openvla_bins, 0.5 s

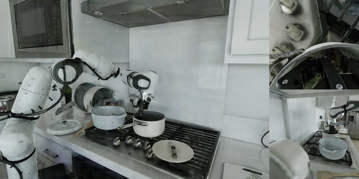R 13 222 1016, -30 95 12, 4 -12 99, 15. Camera 489, 0 -99 -17

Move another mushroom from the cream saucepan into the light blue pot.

128 128 128 128 128 128 40
